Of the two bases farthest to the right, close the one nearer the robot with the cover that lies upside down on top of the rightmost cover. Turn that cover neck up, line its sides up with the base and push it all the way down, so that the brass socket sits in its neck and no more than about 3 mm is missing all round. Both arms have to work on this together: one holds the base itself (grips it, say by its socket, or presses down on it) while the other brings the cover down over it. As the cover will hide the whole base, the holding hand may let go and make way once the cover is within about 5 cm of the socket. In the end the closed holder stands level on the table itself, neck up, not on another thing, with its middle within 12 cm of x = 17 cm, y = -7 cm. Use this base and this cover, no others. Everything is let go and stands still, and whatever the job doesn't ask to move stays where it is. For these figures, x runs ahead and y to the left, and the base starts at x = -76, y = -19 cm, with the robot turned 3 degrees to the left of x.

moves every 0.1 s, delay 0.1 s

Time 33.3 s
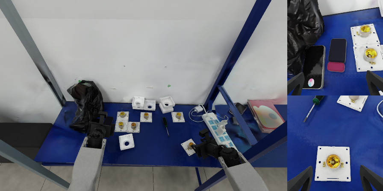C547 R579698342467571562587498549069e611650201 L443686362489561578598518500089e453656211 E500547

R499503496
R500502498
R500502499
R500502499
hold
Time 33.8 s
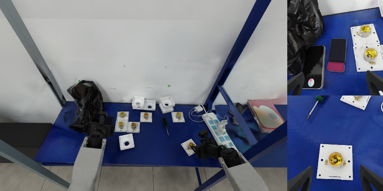C547 R579699341466572560586499550069e613649201 L443686362489561578598518500089e453656211 E500547

hold
hold
R497509504500497500494
R494518508500495500494
R495521511500495500492
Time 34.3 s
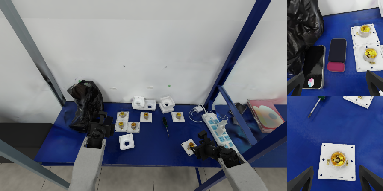C547 R577702340463572559585500553065e613649202 L443686362489561578598518500089e453656211 E500547

R498515513501496500495
R499510511501497499500
R500509508500498499495
R499508506500499500495
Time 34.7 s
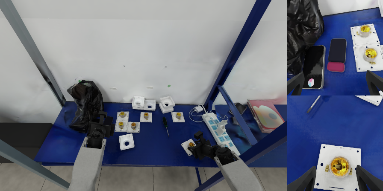C547 R575709343460572556582500557058e613649207 L443686362489561578598518500089e453656211 E500547

R499508505
R499507505
R497506504
R496505504
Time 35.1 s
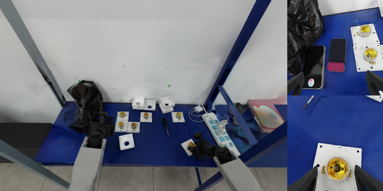C547 R576713345460573556581500558054e613650209 L443686362489561578598518500089e453656211 E500547

R497504504501499500494
R498504504501500499494
R499502503501500499460
R498500502501500500460
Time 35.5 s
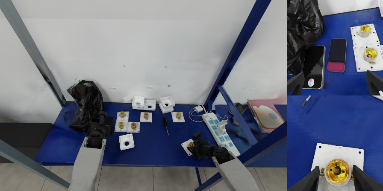C547 R576715345460573556581500558041e612650210 L443686362489561578598518500089e453656211 E500547

R498499502500500500466
R498499502500500500468
R498499502500500500468
R498499501500500500468
